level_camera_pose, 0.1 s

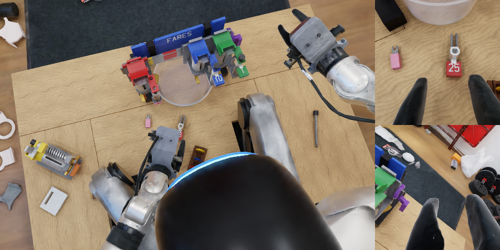R 194 484 308, -44 31 84, 67 -51 54, 26. L -43 725 120, 16 66 73, 97 3 -24, 45. Camera 942, 0 97 22, 100 0 0
R548621327456531584567449554026 L489681280516566573597503476045

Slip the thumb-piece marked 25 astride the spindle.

R550618329458528586567446550026 L493682278519568571596501474044
